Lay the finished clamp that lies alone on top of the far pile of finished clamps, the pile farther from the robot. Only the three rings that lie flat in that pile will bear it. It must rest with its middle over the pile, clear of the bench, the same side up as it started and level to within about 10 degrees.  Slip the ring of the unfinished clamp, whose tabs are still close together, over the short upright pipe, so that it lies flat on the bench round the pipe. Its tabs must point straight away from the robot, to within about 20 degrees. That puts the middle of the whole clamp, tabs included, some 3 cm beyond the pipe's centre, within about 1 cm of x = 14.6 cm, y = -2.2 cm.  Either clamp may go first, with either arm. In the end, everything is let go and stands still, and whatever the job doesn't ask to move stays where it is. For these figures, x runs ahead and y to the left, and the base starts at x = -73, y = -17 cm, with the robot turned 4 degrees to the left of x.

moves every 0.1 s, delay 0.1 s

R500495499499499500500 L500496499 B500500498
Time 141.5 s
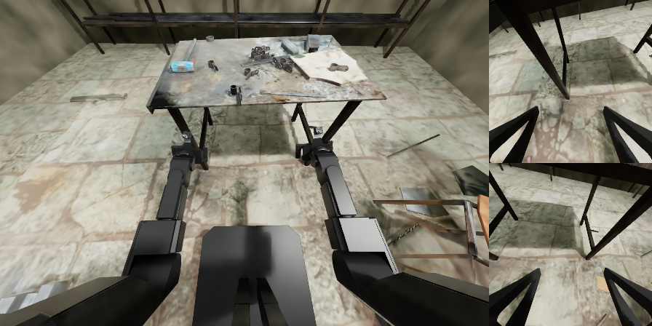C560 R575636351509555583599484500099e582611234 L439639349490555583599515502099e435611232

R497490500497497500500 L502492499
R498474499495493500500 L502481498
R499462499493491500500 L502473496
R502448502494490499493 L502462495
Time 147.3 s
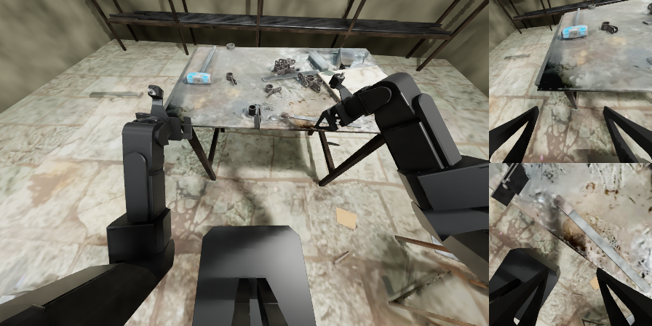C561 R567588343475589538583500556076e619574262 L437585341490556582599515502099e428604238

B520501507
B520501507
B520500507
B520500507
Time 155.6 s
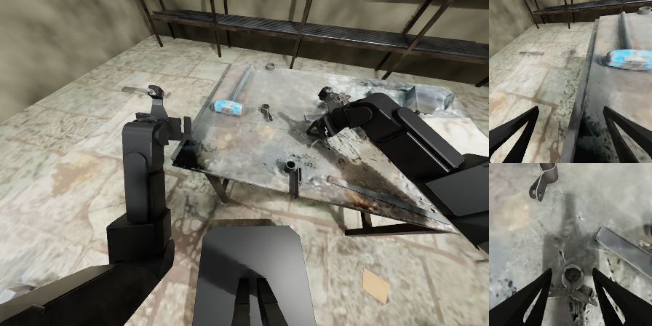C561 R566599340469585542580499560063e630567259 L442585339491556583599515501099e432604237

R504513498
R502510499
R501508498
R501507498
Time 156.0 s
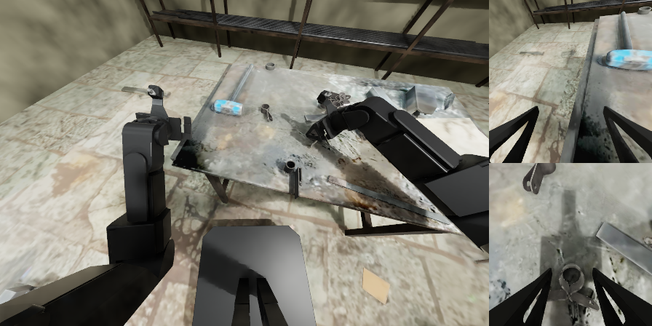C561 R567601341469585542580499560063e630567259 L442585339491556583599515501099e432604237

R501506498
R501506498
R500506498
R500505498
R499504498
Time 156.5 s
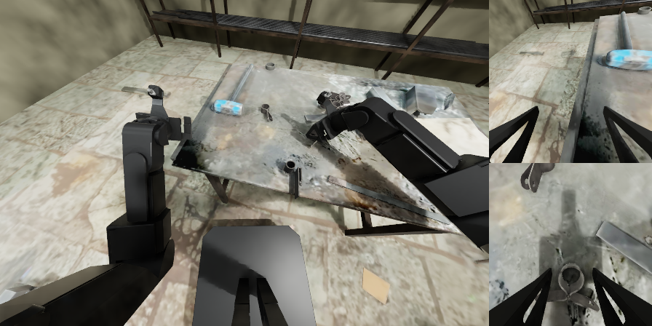C561 R568602341470586542580499560063e630567259 L442585339491556583599515501099e432604237

R499502499
hold
hold
hold
R499500500500500500460
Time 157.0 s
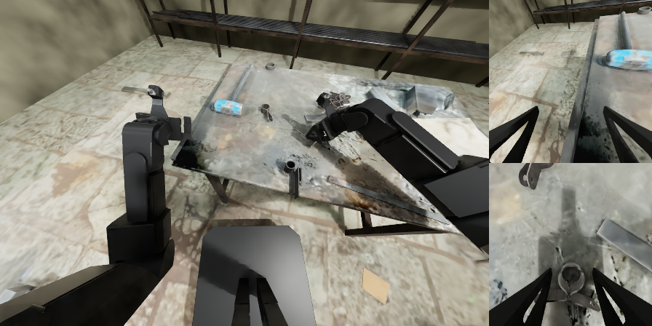C561 R568602341470586542580499560057e630567258 L442585339491556583599515501099e432604237

R499500500500500500460
R499500500500500501460
R499500500500500501464
R499501499500500500464
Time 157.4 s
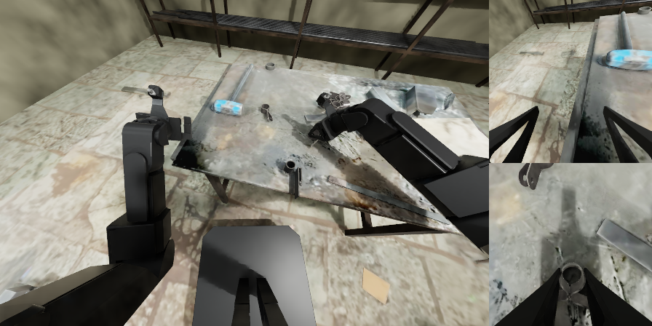C561 R568602341470586542580499560036e630567258 L442585339491556583599515501099e432604237

R499500499500500500464
R501495502500502500490
R504490505500504501490
R509476513501507501490
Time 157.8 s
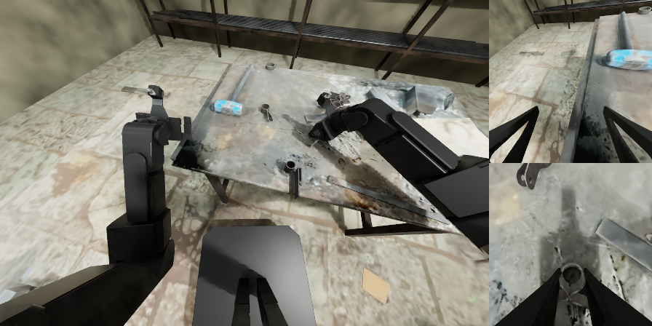C561 R569602341471586541582500557036e630567259 L442585339491556583599515501099e432604237

R514463521502511500490
R517460530504512501490
R519463535505513502490e501484519
R517477527502511502490e501484516
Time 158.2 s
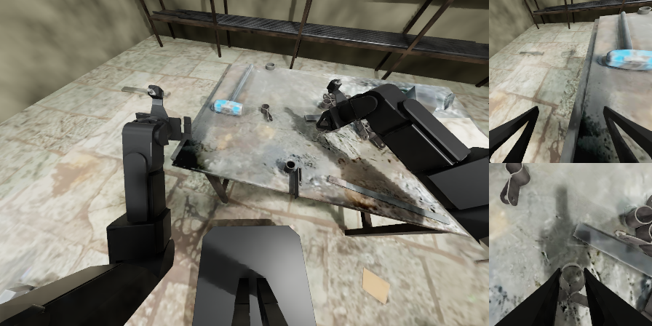C561 R576593349479586546591500542036e630565262 L442585339491556583599515501099e432604237

R519484525501510500490
R525487527501513499490
R525486528502512500490
R520485529502511501490
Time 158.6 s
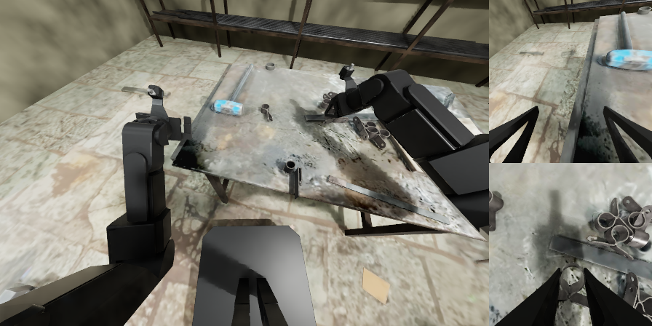C561 R585590357487587548596499528036e630561267 L442585339491556583599515501099e432604237

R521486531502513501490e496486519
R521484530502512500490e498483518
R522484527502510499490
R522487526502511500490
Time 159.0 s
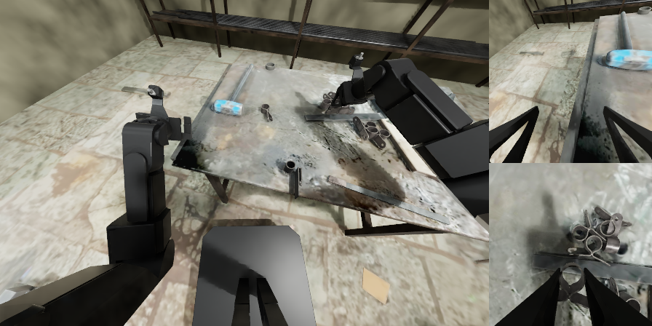C561 R594587367495586550599499511036e628558272 L442585339491556583599515501099e432604237

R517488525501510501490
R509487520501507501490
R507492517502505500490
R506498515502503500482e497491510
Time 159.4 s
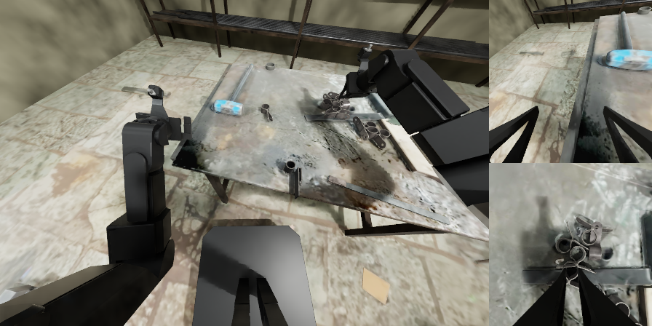C561 R599586374500586551600500500000e626556277 L442585339491556583599515501099e432604237

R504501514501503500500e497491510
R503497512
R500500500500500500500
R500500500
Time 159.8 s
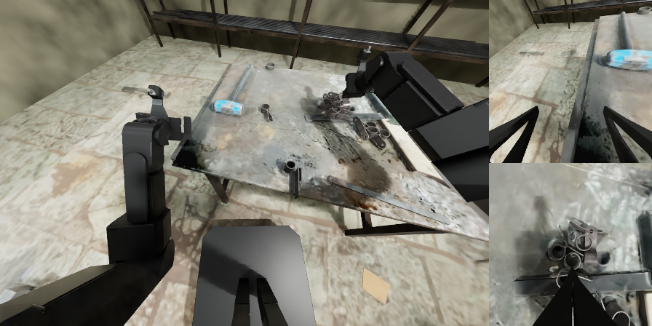C561 R602589376503586551600499497000e625554278 L442585339491556583599515501099e432604237

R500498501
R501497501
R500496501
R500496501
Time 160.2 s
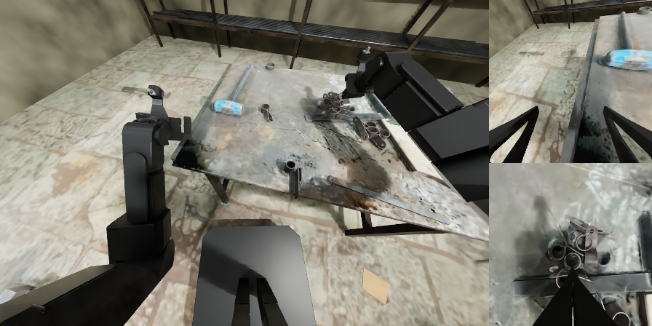C561 R601589376502586551600498498000e625555278 L442585339491556583599515501099e432604237

R497498495501502501535
R494499491502502501535
R492501490501500500527
R496500492501500500532
R500498495502501500526
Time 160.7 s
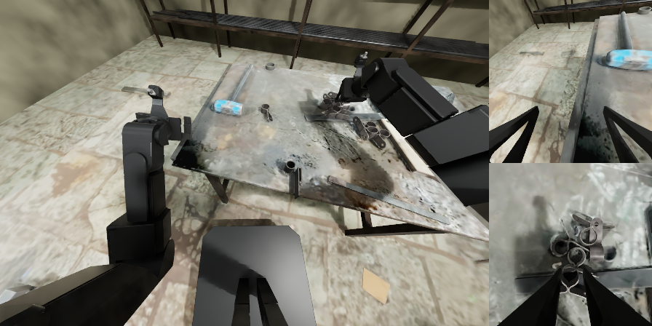C561 R599591373502586550600500495045e625557277 L442585339491556583599515501099e432604237

R501500493502501500515
R502500493
R503498494
R503497496
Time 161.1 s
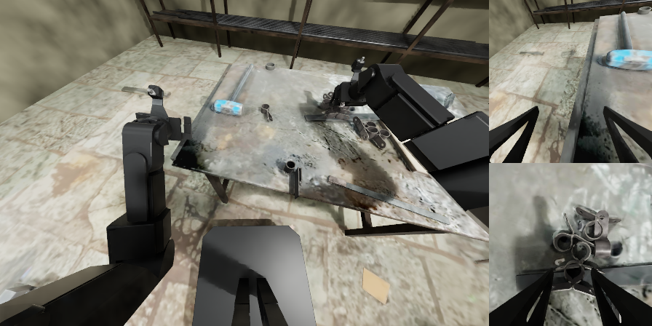C561 R597594371502586550600501495059e625558275 L442585339491556583599515501099e432604237

R504496497
R506495499
R507493500
R507493500
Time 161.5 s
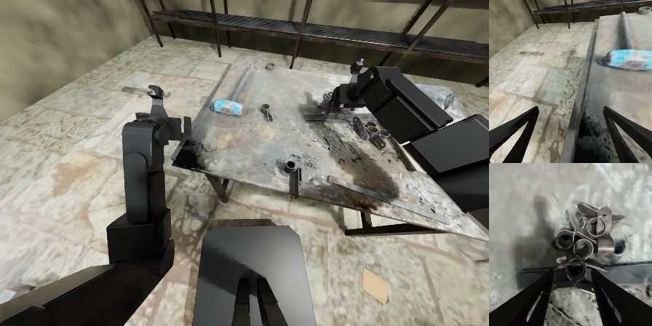C561 R596594370501586550600501495059e626559275 L442585339491556583599515501099e432604237

R507493500
R507493500
R505495500
R502498500
hold
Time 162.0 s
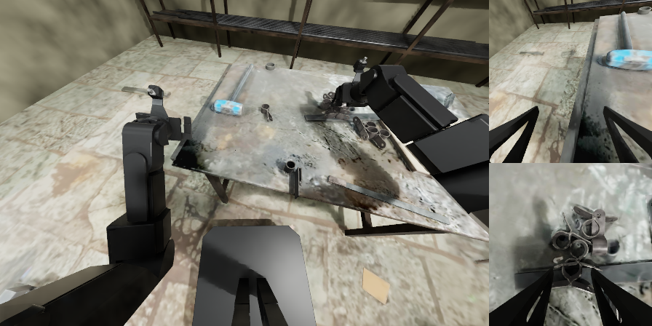C561 R598593370502586551600500495059e626558274 L442585339491556583599515501099e432604237

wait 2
R501506500
R501512500
R502516498
R500512498
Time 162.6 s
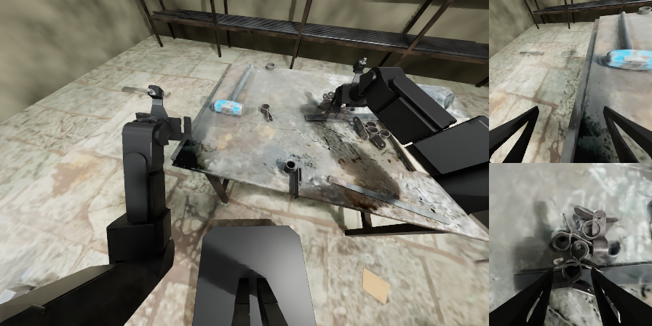C561 R598595370502585553600500495059e626559273 L442585339491556583599515501099e432604237

R500510499499501500495
R500510500500501500495
R499513499
R499514499
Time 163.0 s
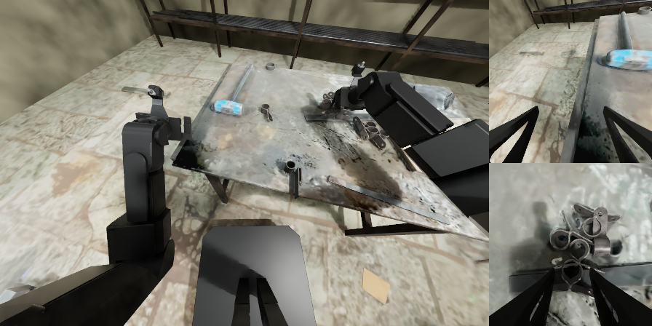C561 R598597370503584554600500495054e626560273 L442585339491556583599515501099e432604237

R499513500
R498511500
R496509499
R495507500
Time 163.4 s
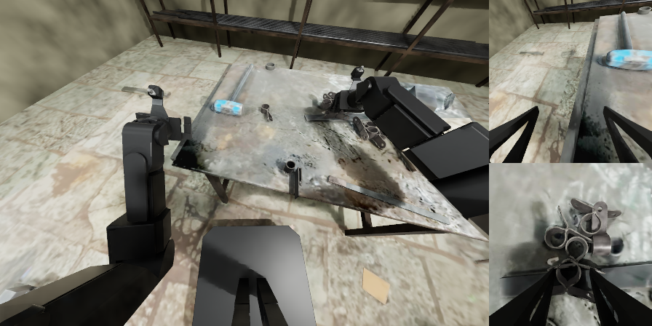C561 R599599369504584553600499494054e626561272 L442585339491556583599515501099e432604237

R495505501
R495505501
R495505501
R495504501
R495503500
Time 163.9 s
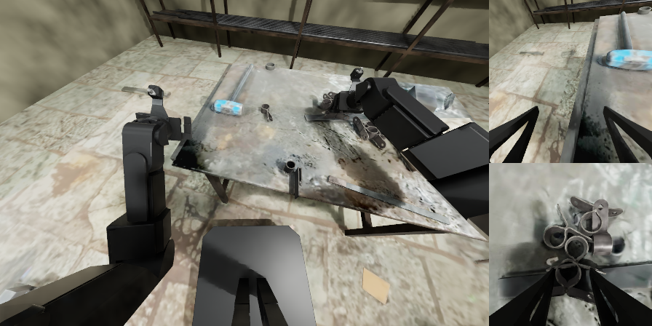C561 R599600370503585553600500494054e626561272 L442585339491556583599515501099e432604237

R498502500
hold
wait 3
R499503499
R499506499
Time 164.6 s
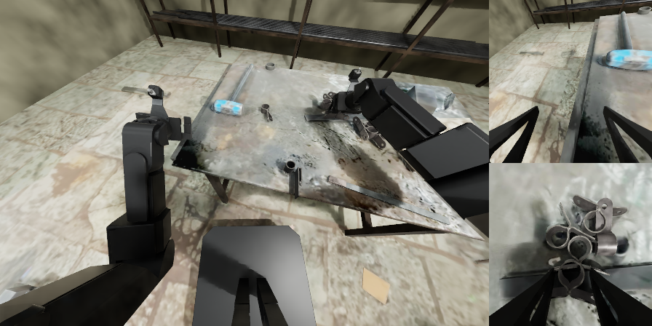C561 R598601370503585553600500494054e626562272 L442585339491556583599515501099e432604237

R499505499
R499504499
R499503499
R499503499
R499503499
R500503499
R500503499
R500503499
R500502499
R500502499
R500502499
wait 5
R500502499499500500460
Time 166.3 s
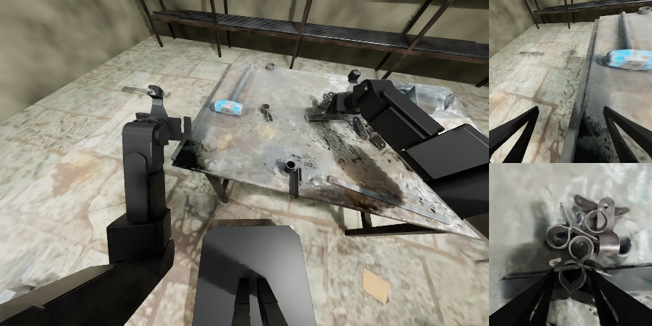C561 R598601370503585553600500494047e625562272 L442585339491556583599515501099e432604237

R500501499499500500460
R501501500500500500460
R501500500500500500464
R502500500500500500464
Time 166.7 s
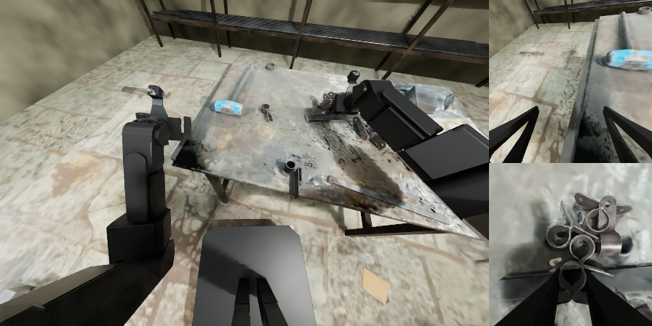C561 R598602370503585553600500494036e625562273 L442585339491556583599515501099e432604237

R501500500500500500464
R502495499
R502490500
R501476500
R501462501
R506455514503499499490
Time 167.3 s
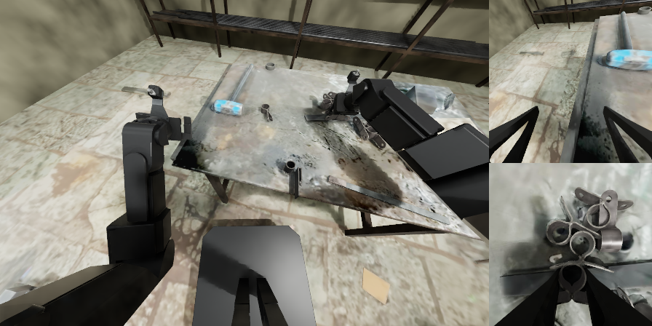C561 R598600367503588548600500494036e625560274 L442585339491556583599515501099e432604237

R510450528506499499490
R509458525506501500490
R506475513504502501490
R499486506503500501490
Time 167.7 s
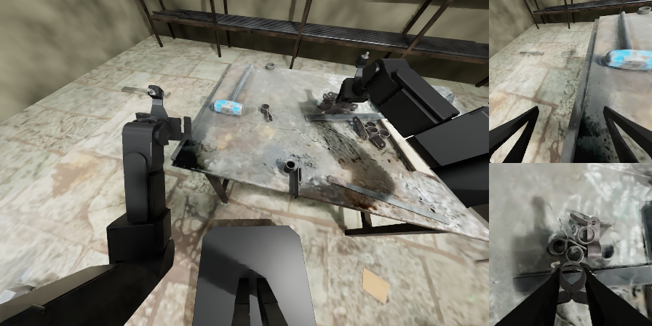C561 R600591373504586551600499494036e626557276 L442585339491556583599515501099e432604237

R498486505503500501490
R498486505503499501490
R497486505503499501490
R498489504
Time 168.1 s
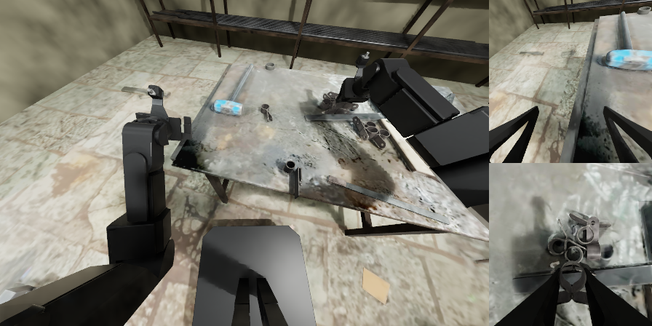C561 R600591373504586550600499494036e626556276 L442585339491556583599515501099e432604237

R499490504
R499491504
R500493503
R500497501
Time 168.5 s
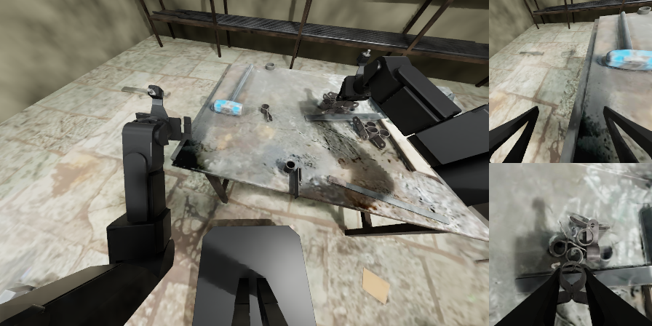C561 R600589374503586551600500494036e626556277 L442585339491556583599515501099e432604237

hold
hold
R502501508
R503503516
R504507522
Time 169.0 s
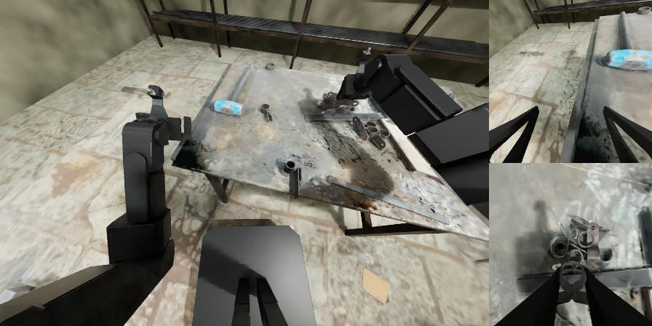C561 R600588377503585553600500495036e625555278 L442585339491556583599515501099e432604237

R503513520
R503515516
R503513512
R501509507
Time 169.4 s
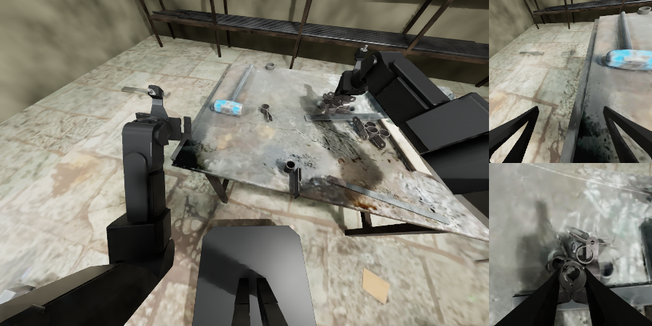C561 R602591384503585553600501494036e621554283 L442585339491556583599515501099e432604237

R500509503
R498511501
R497513500
R497515499
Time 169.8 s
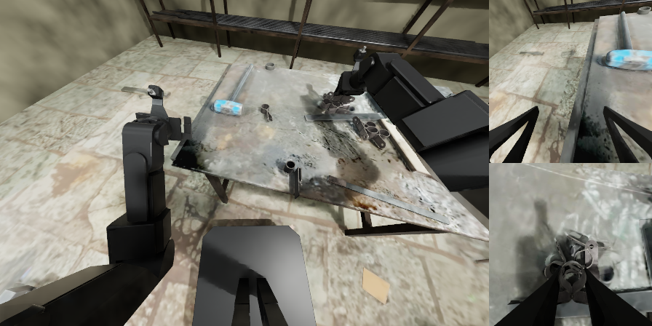C561 R602592386503584554600501494036e620554284 L442585339491556583599515501099e432604237

R497516498
R497518497
R497515497
R497514496
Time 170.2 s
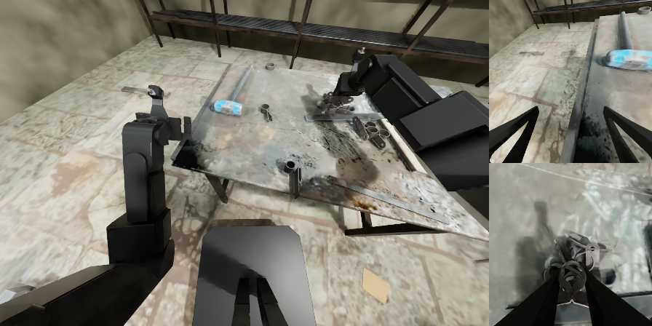C561 R602593386503584554600501494036e619555284 L442585339491556583599515501099e432604237

R497512496
R497512496
R497510497
R499506498
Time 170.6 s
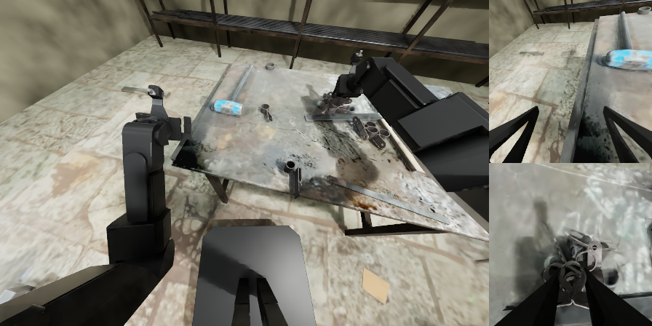C561 R601596386503585553600501494036e619555284 L442585339491556583599515501099e432604237

R500502499
hold
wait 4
R501498500500500500514
R501496500500500500510
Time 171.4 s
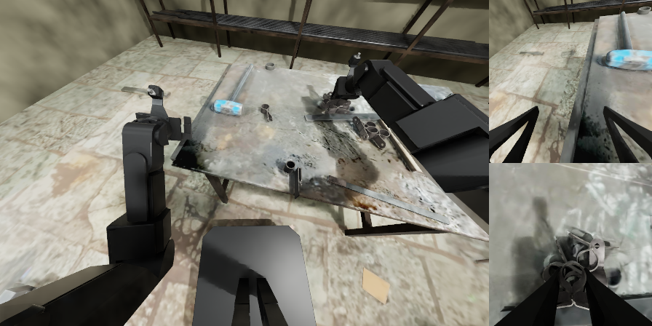C561 R601596385503585552600500494040e619556284 L442585339491556583599515501099e432604237

R501495500500500500519
R501495501501500500512
R502488501501500500507
R503482501
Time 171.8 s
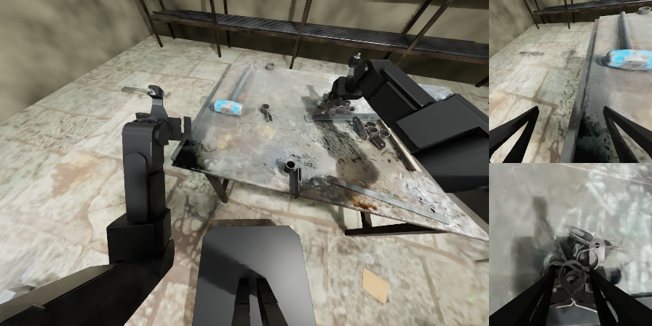C561 R601597385503586551600500494055e619555285 L442585339491556583599515501099e432604237

R502466502
R505450503
R507455505504501499500
R508473504504501499500
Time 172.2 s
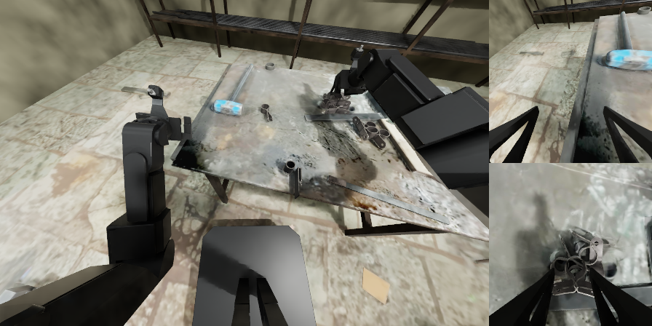C561 R600586385502586551600501495055e620553285 L442585339491556583599515501099e432604237

R506492500
R507496499
R507496499
R507496499
R506496499
